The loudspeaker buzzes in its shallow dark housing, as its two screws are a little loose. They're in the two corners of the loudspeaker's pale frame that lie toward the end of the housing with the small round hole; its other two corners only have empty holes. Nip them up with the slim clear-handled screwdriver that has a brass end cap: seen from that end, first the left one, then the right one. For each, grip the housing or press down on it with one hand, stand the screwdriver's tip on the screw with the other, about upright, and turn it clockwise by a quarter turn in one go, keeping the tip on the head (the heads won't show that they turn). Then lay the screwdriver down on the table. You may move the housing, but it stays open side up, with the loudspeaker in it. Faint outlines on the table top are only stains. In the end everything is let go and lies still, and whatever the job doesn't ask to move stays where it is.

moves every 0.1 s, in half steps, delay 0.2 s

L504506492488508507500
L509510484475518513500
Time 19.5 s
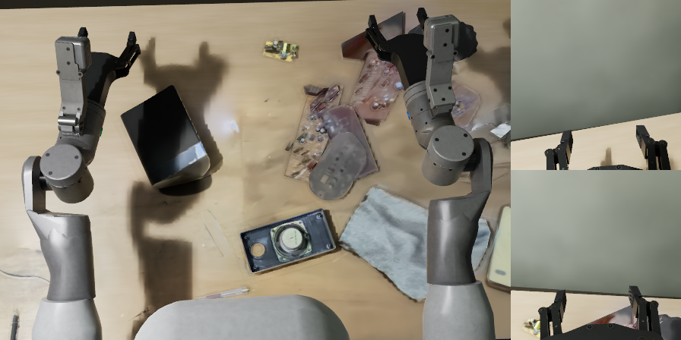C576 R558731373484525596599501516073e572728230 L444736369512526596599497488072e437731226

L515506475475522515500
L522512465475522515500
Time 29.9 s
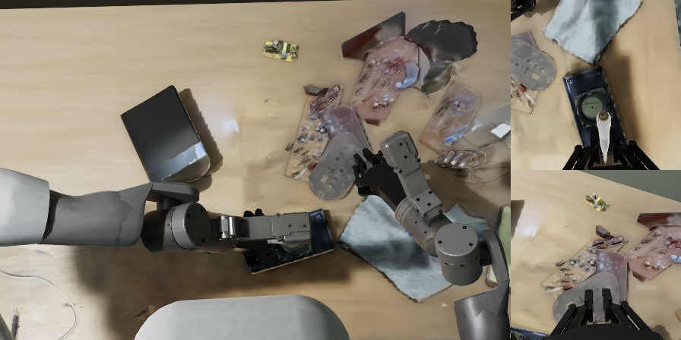C576 R545763320460559570586498551007e590715196 L513762288559581503504501400012e407664284

R487532443492492496495 L513490519500504472490
R491528453492494496500 L505494516499502480490
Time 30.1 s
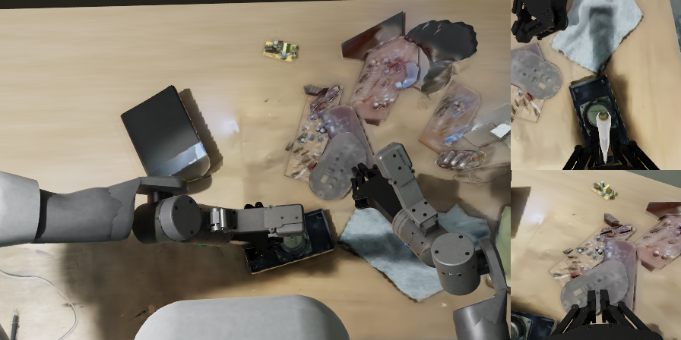C576 R544765317459561568585498553000e591713193 L514761290565576502502501400012e405665282

R488526455494494498500 L501496514499502480490
R485532445492492498500 L503494512498504472490
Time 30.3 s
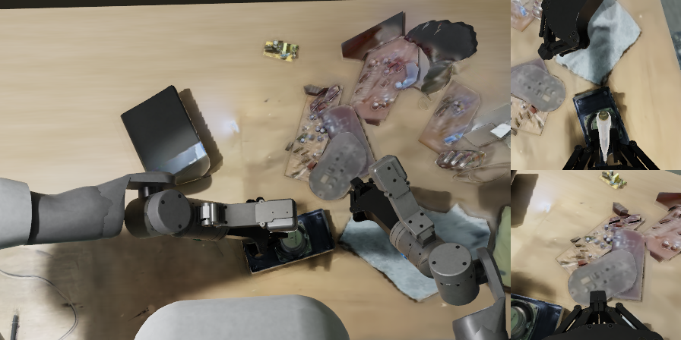C576 R543768312459563566584498555000e591712192 L515760291570571501502501400012e403666281

R489528453492494498500 L495502512497502482490
R490524459494494498500 L491504510499502482490
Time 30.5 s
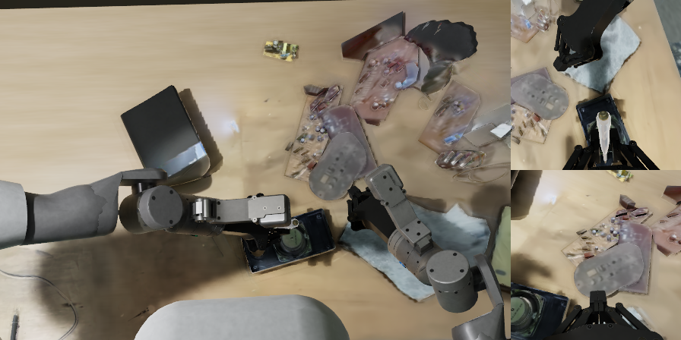C576 R541771306457565563582499557000e592710189 L516758293578562500500500400012e401668279

R488524457496494496500 L496500508499504476490
R488526455494494498500 L490508507499502480490
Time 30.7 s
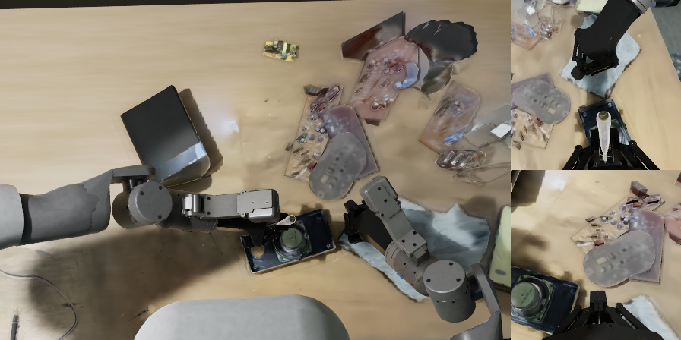C576 R541773303457566561581499558000e592709188 L516758294582557499498500400012e400670277

R494516472 L492508504501500490490
R495514478496498498500 L492508502498500492490
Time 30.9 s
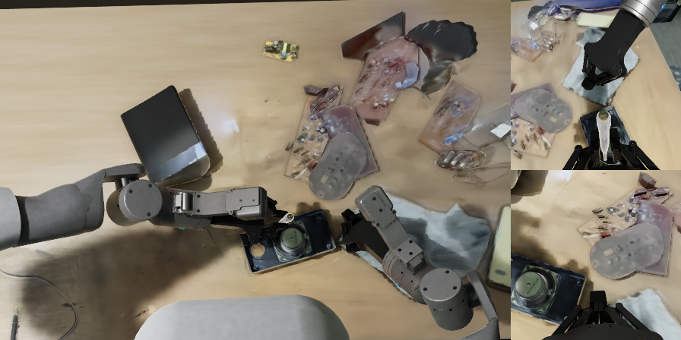C576 R539776298456568559580499560000e593707186 L515758295587550498497500400012e399672276

R495514476 L492504500499502490490
R493514476 L490508501501502490490e493522488
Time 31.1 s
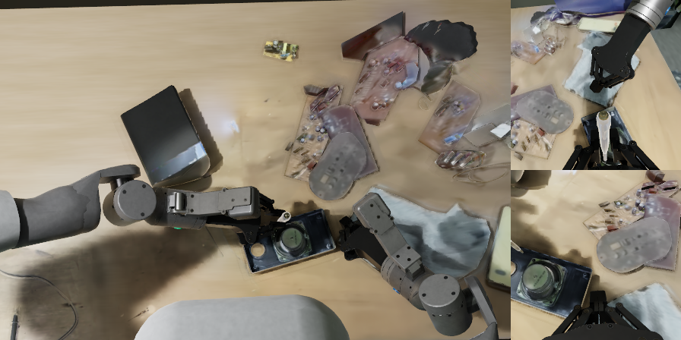C576 R539777297456569558580500560000e593707185 L515759295588548498498500400012e399673276

R495512482498498500500 L492506502500500492490e495520488
R495510484 L494504502498500492490
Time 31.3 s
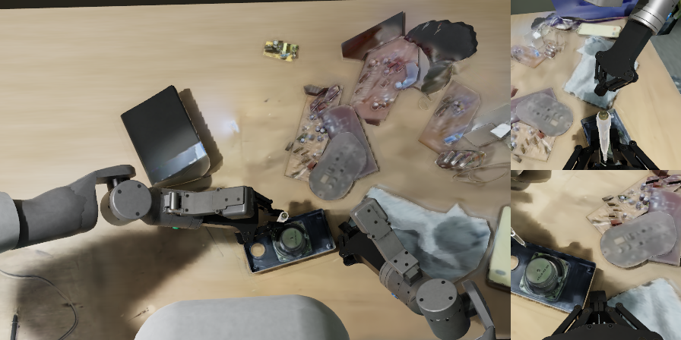C576 R539778295456569558579499561000e593706185 L514759295589545497497500400012e398675275

R495508484498498498500 L496502500500502494490
R497510484 L496504502500500494490
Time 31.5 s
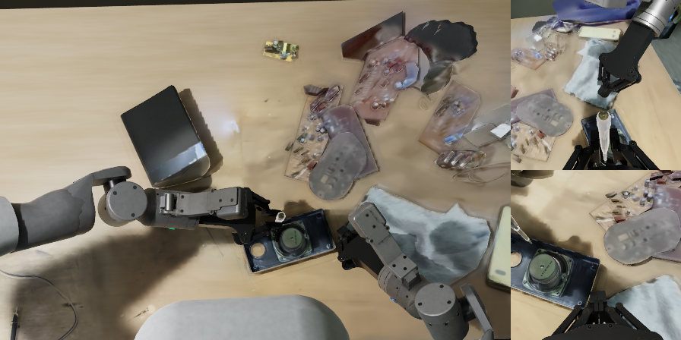C576 R538779293456570557579500561000e593705184 L513759295591541497496500400012e398677274

R497510486498498500500 L496502500500500494490
R497508488 L496504500500502496490
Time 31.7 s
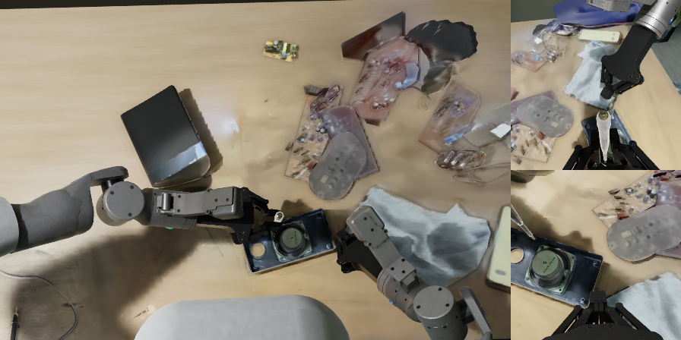C576 R538780292456570556579499562000e593705183 L513760295592540497496500400012e398677273

R498504492
R500502496
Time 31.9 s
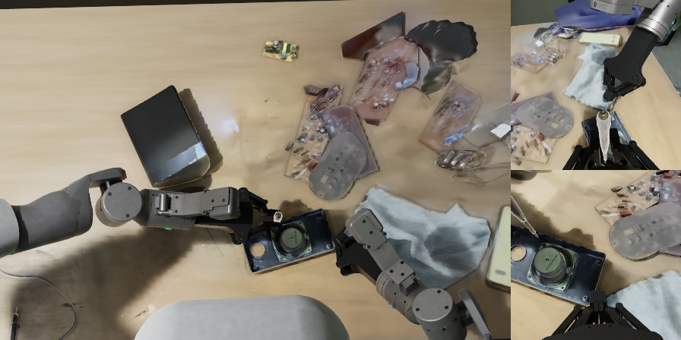C576 R537781291456570556578500562000e593705183 L512760295593537496496500400012e398678273

hold
hold
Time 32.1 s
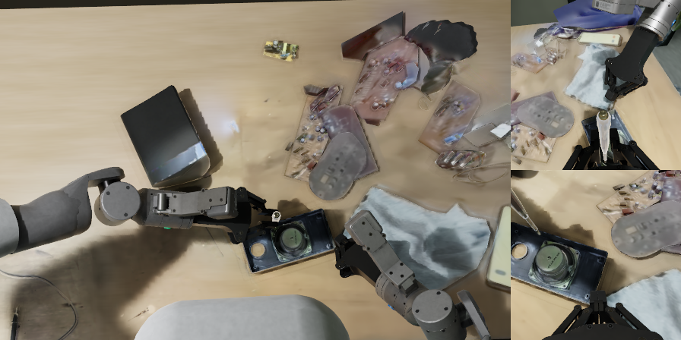C576 R537781290456570556578500562000e593704183 L512760295593537496496500400012e398678273

R496508502 L502498496498486498490
R490514503502500500500 L502498494496474500490
R488516507 L501502488496470500490
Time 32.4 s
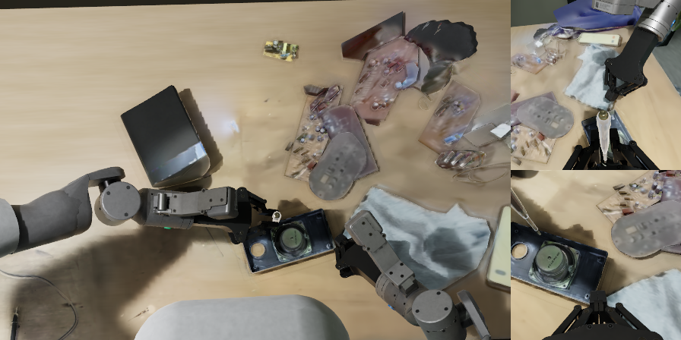C576 R537781290456571555578500562000e593705183 L512760296593537498498500400012e397679273

R490516507 L502502492498470500490
R494514508 L500504492496468502490
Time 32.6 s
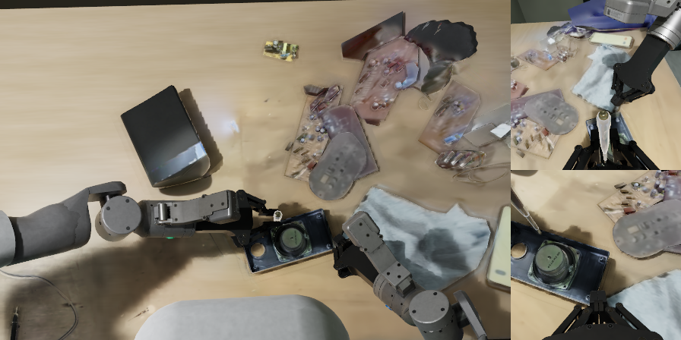C576 R536783290456570556578500562000e592706184 L513760296592537511512500401012e395680270

R494512506 L500502494498468502490
R496510504 L500504494498470500490
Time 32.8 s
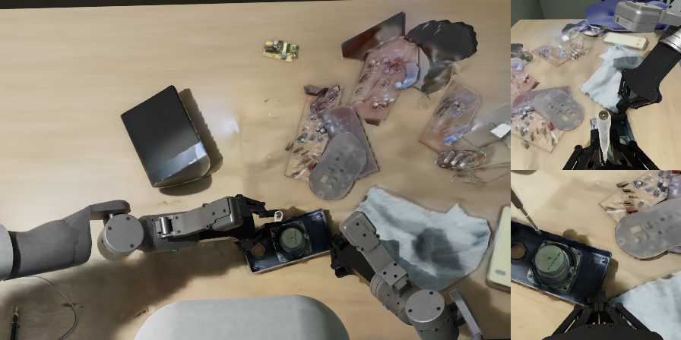C576 R536785291456570556578500562000e592707184 L513760296590538521523499403012e394681268

R496510504 L502504494498470500490
R500510502 L502506496498470500490e501536480
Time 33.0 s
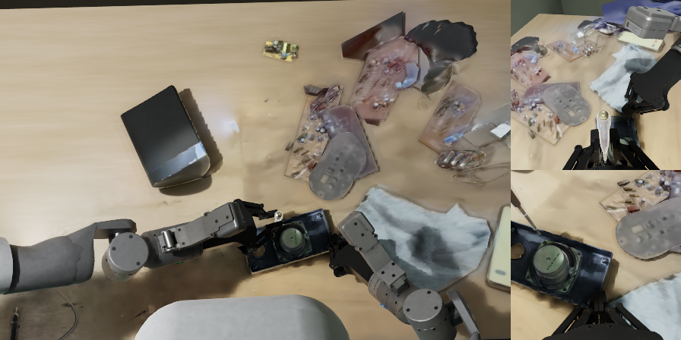C576 R535786291456570556578500562000e591707185 L513760296588538529532499405012e394682267

R500510500 L504504492498470500490e505540480
R502508498498500500500 L502506494498468500490
